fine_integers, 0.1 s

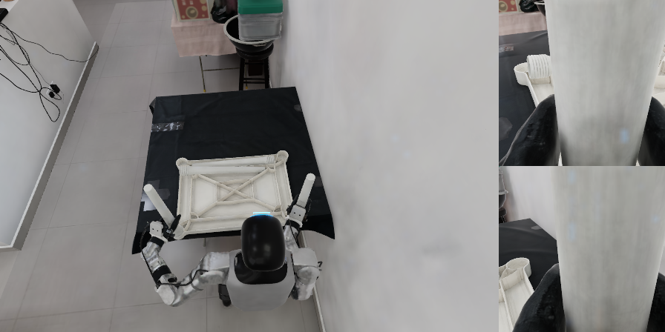R 258 -193 204, 87 -49 0, -49 -87 0, 36. L 242 336 161, 91 -40 -5, -40 -92 2, 37. Camera -186 40 1159, 55 -2 -84, -5 -100 -1
25823,-19270,20442,19314,-5053,19393,3598,24198,33590,16053,20451,-4046,19341,3749

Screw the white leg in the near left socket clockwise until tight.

25777,-18973,20255,19420,-4998,19273,0,24199,33595,16054,20443,-4067,19322,0
